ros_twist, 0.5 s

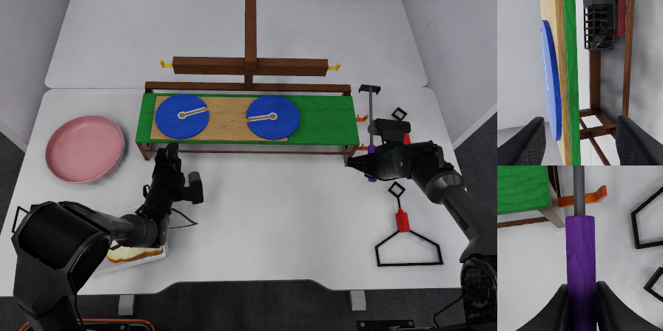R 376 -304 117, 37 -2 -93, -12 -99 -3, 18. L 418 167 107, 95 -10 -28, -28 3 -96, 47. Camera 13 6 849, 45 -2 -89, -1 -100 2

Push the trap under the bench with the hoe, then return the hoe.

right_twist: {linear: {x: 0.014, y: -0.016, z: -0.064}, angular: {x: -0.04, y: 0.11, z: 0.14}}
right_gripper: {position: 0.000}
left_twist: {linear: {x: 0.000, y: 0.000, z: 0.000}, angular: {x: 0.00, y: 0.00, z: 0.00}}
left_gripper: {position: 0.047}
